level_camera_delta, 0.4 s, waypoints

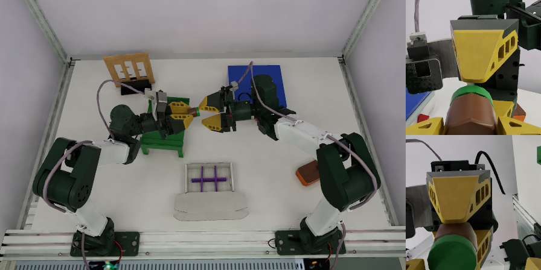R -3 731 485, -99 16 -1, 16 96 -21, 53. L -49 725 483, 98 -11 18, 16 -20 -97, 29. Camera 954, -1 87 50, 100 1 0

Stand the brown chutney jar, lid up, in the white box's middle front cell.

R502489500503499502501 L500500500500500500495
